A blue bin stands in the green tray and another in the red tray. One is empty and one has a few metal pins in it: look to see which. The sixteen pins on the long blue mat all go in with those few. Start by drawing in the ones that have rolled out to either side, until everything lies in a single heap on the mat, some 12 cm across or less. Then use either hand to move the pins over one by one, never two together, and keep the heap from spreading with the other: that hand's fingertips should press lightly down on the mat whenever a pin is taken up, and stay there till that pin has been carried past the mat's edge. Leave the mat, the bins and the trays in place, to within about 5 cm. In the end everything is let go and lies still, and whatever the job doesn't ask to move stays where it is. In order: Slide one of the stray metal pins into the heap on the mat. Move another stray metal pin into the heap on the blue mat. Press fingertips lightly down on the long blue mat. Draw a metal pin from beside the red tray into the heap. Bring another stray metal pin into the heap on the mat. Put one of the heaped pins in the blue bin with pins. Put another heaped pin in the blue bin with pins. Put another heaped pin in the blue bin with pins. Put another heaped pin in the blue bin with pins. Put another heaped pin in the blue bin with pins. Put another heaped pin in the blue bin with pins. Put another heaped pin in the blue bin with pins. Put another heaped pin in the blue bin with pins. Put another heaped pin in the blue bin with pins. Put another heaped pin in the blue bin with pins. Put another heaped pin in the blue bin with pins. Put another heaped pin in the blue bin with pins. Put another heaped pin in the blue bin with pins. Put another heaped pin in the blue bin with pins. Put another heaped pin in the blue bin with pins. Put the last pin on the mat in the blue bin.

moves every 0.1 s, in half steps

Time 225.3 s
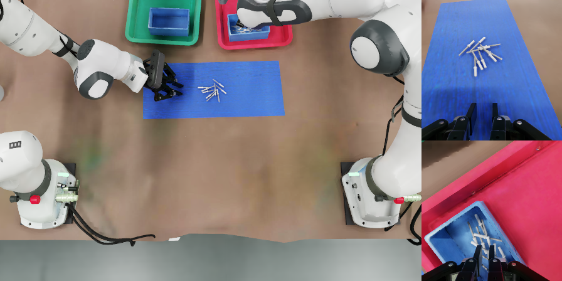C577 R533804424500600501547499588013e599677343 L474812365570571492488501401024e358688361

R499392456498508499500 L499504502
R490388423497510501500 L499504502
R481420394496510503500 L499504502
R480454375496510503500 L499504502
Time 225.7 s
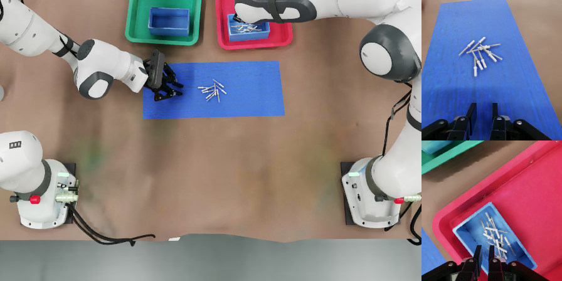C577 R529791418501600502551498586013e599670338 L474812365570571492488501401024e358688361

R486482373496510500500 L499504502
R486498376496510503500 L499504502
R483504381498510504500 L499504502
R485504387498510504500 L499504502
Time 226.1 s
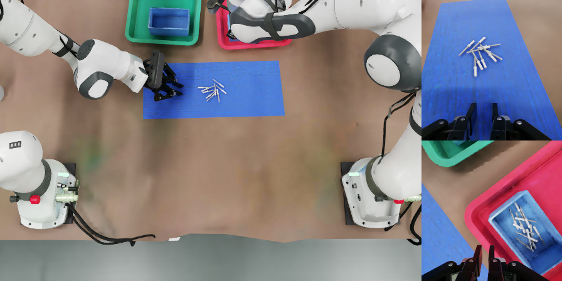C577 R524791403502600501554498584013e598666331 L474812365570571492488501401024e358688361

R485502387498510504500 L499504502
R482500387500510504500 L499504502
R484500393500510504500 L499504502
R483500390500510504500 L499504502
